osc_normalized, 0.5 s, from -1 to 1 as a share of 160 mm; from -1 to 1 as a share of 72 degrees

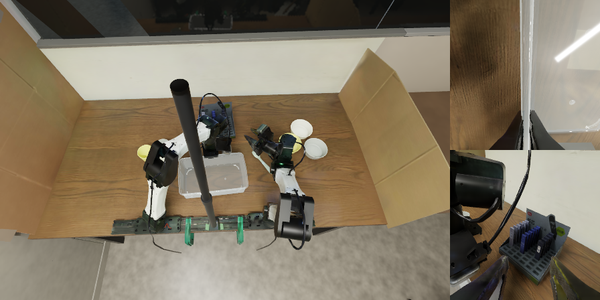R 334 -168 234, 70 71 -10, 71 -69 11, 39. L 300 11 96, -3 2 -100, -100 -8 3, 7. Camera -166 -43 1007, 48 -2 -88, -4 -100 0

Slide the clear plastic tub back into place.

[0.000, 0.000, 0.000, 0.000, 0.000, 0.000, 0.16, -0.001, 0.001, 0.000, -0.002, -0.002, -0.004, 0.14]
